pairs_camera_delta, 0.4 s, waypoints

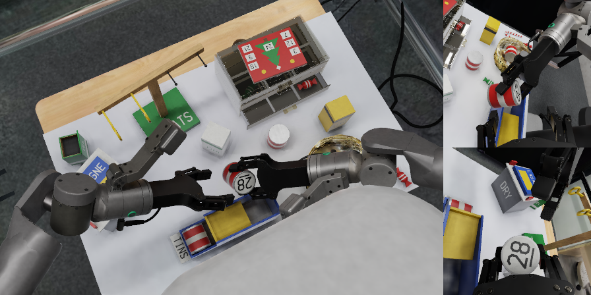R 36 62 844, -90 13 42, -32 -83 -45, 48. L -9 70 783, 81 -5 58, 52 50 -69, 71. Camera 1012, 0 -27 -96

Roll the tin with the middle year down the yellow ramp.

R: position x=+4 y=+9 z=-18 rotation rx=+6.9 ry=-5.7 rz=+1.4 grip=-45 | L: position x=+0 y=+0 z=+0 rotation rx=+0.1 ry=+0.0 rz=+0.1 grip=+1
